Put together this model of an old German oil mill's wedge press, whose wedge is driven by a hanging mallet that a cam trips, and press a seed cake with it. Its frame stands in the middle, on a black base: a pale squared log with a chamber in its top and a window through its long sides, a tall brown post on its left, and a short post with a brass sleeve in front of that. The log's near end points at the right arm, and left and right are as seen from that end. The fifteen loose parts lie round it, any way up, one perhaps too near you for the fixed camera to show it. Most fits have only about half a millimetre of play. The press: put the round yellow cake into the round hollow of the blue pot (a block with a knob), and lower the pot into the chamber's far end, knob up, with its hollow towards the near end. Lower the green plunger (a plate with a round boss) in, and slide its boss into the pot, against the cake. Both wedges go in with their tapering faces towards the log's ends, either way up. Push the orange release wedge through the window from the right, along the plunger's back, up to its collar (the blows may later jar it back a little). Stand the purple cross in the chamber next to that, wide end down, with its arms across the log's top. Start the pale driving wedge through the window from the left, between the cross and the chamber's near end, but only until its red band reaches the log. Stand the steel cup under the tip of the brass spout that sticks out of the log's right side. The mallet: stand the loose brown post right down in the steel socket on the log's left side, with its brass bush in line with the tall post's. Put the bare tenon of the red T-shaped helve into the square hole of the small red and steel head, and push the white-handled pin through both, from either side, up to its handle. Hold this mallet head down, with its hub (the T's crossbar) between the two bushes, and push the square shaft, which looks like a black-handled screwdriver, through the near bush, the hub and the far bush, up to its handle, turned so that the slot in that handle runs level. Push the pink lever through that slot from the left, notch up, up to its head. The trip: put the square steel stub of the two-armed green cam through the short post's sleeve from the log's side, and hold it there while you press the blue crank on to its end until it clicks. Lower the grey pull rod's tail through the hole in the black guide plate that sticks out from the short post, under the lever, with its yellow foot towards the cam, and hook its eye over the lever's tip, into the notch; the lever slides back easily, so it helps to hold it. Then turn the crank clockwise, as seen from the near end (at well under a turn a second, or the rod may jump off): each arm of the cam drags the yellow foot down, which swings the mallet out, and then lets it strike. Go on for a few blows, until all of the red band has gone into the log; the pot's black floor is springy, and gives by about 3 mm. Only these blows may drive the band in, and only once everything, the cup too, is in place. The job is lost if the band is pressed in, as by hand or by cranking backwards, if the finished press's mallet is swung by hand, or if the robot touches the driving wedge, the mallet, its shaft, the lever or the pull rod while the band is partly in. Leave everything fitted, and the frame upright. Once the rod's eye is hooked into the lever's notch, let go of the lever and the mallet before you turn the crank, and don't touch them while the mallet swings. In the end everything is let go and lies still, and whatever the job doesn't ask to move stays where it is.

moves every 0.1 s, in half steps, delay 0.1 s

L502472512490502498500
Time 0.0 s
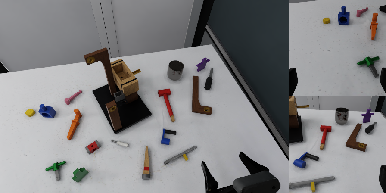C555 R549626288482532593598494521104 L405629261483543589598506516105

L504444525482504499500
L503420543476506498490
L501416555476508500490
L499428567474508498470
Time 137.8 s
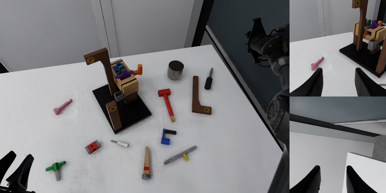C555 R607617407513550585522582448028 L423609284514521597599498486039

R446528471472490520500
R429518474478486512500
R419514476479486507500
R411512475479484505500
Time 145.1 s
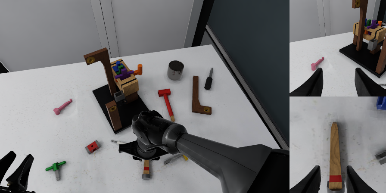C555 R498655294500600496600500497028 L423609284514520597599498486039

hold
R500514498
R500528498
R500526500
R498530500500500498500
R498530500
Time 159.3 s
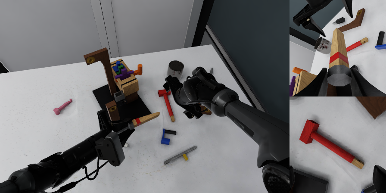C555 R528639344496590542562535430089 L487625314571526566527577441028

R520512536516482487500 L466432521509490483490
R524512541519480483500 L457420525511488482490
R517510531514484488500 L468438521509490485490
R517508531515482486500 L465442525508492487490
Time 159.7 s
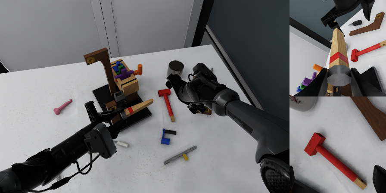C555 R532639349499586550570537439089 L482615317569516571536577447028

R518508536515480484500 L456442531510492488490
R522508540517478483500 L447430540513492484490
R515508529515484486500 L462440532511494486490
R511508528515482486500 L461458540510498491490
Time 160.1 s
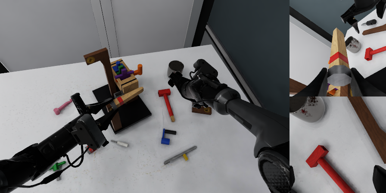C555 R535639355500582557578536448089 L475608322566510574543576452028

R509508532516480487500 L451476551507500495490
R510506536516478487500 L445486560507500497490
R508508536516474487500 L445514560498502500490
R505508533516472487500 L450536556493504503490
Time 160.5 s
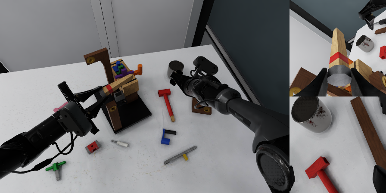C555 R538638360500577564585534459089 L467604329566505575545577455028

R501508533517470485500 L450546554493504505490
R499508532517470485500 L451556549491506505490
R497508530516472487500 L452560545489506504490
R495508530516472487500 L450562542489506504490
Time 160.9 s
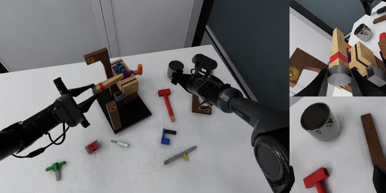C555 R539638366497571570592530474089 L458612337568510573542576450028

R494508521512478490500 L464544530491504503490
R494506521512478490500 L465546529491504503490
R496502526516478489500 L461552528489504502490
R497500532518476487500 L452564530487506504490
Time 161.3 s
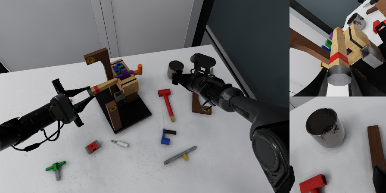C555 R539639369492567574596526487089 L452621341570516570538574445028

R496498526516482491500 L459550524489502502490
R496496534520478491500 L486550534489502502490
R497494542524470488500 L512550547490504500490
R496494536522474492500 L515538541492502501490
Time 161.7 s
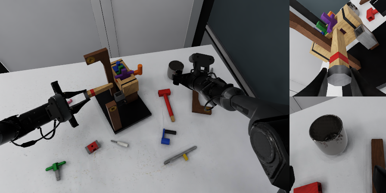C555 R540639373488561578598520499089 L447630345571521567536571440028

R488498533520470491500 L510526524494500501490
R480502533522464492500 L504514513
R481506539524456490500 L500506512
R485506542526454492500 L500506510
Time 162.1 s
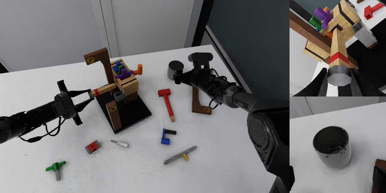C555 R540639379479554582598513517089 L449634348573522565535569437028

R489508543527454494500 L498506510
R493510541529456497500 L499506508
R496518536529456499500 L499504506
R497522528527456496500
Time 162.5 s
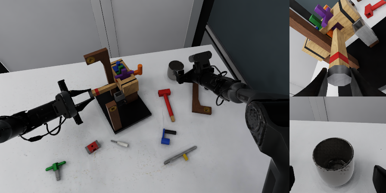C555 R540641386461543581591506540089 L449634349572523565535569437028

R494518513519466497500
R489518506512476500500
R483516505510484502500
R483516507508486503500
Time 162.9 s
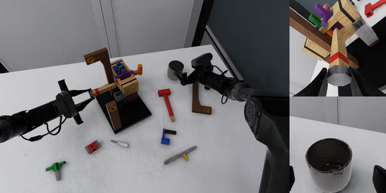C555 R540645389449537578584500555089 L449634349572523566535569437028

R487518506506488501500
R489516504506490503500
R489514504506492503500
R489514504506492503500
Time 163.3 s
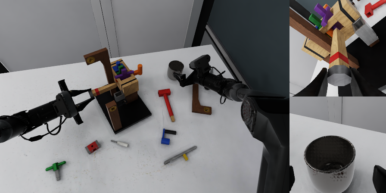C555 R539648391446536576581499558089 L449634349572523566535569437028

R489510504506492503500
R490506500504494503500
R492502499504494503500
R492498499504496503500
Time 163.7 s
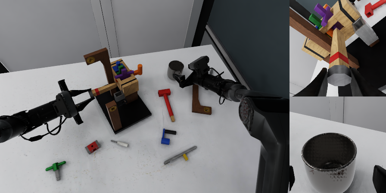C555 R538650392444535576580499560089 L449634349572523566535569437028

R492498499504496503500
R492498497
R492498497
R494500497
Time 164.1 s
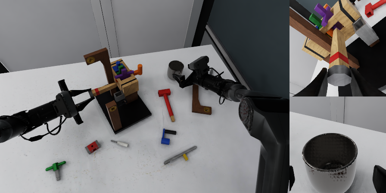C555 R538650391444534575580498560089 L449634349572523566535569437028

hold
hold
hold
hold
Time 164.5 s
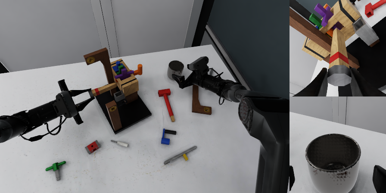C555 R537650391443533575579498561089 L449634349572523566535569437028

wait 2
L504498503
L510498504
L510498504
L506500503
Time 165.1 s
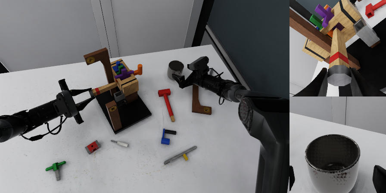C555 R537650391443533575579498561089 L449634349572523566535569437028

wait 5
L502502500
L504502501
L506502501
L508500503
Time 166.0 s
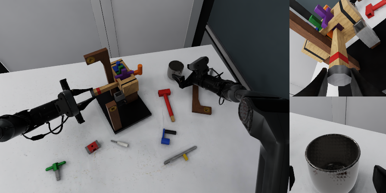C555 R537650391443533575579499561089 L450634350572523566535569437028

L509500506
L507498505
L504500503
hold
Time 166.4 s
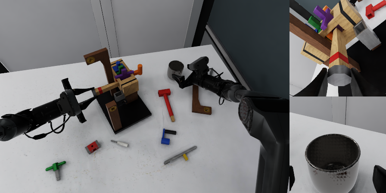C555 R537650391443533575579499561089 L451634350572523566535569437028

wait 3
L507498497
L511496496
L522496502
L529496507
L536496514
